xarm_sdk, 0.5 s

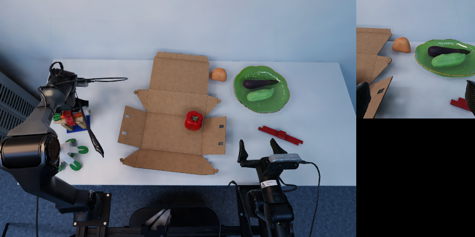R 180 -288 166, 97 4 -25, 4 -100 0, 100. L 321 401 113, -7 36 -93, -15 92 37, 32. Camera -2 -2 863, 36 -2 -93, -1 -100 2
right.set_servo_cartesian([180.5, -287.8, 165.9, -180.0, -75.6, 2.1])
right.set_gripper_position(850)
left.set_servo_cartesian([320.8, 401.0, 112.8, 158.4, -0.3, -170.5])
left.set_gripper_position(273)

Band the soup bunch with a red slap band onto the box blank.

right.set_servo_cartesian([180.5, -287.9, 166.1, -180.4, -75.6, 2.6])
left.set_servo_cartesian([323.0, 402.3, 148.4, 157.3, 4.4, -172.4])
left.set_gripper_position(0)
